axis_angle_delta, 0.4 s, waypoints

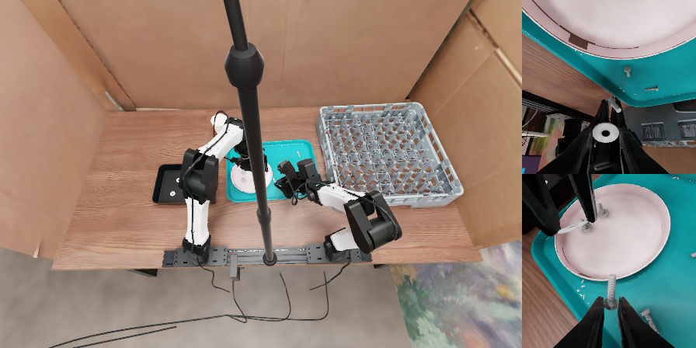R 272 -52 78, 40 66 -63, 72 -65 -23, 10. L 300 3 127, -31 -52 -80, 87 -50 -2, 20. Camera -187 10 989, 49 0 -87, -2 -100 -2

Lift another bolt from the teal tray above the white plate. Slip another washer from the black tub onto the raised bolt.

right position: -0.7 0.5 0.4; rotation: 0.59 -0.19 0.79 1.9; gripper: 0.0
left position: -0.1 -2.1 0.0; rotation: -0.58 -0.74 0.34 0.4; gripper: 0.9
